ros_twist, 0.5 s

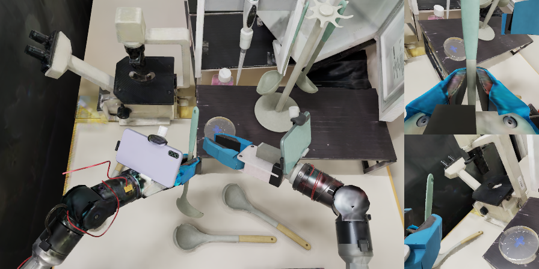R 303 -56 366, 61 75 -25, 62 -65 -44, 29. L 285 -11 288, 53 -63 -57, -55 -76 33, 10. Camera -2 3 1046, 43 -5 -90, -4 -100 3

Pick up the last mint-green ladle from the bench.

right_twist: {linear: {x: 0.006, y: 0.025, z: 0.002}, angular: {x: 0.02, y: 0.12, z: -0.11}}
right_gripper: {position: 0.030}
left_twist: {linear: {x: 0.000, y: 0.000, z: 0.001}, angular: {x: 0.00, y: 0.00, z: 0.00}}
left_gripper: {position: 0.000}
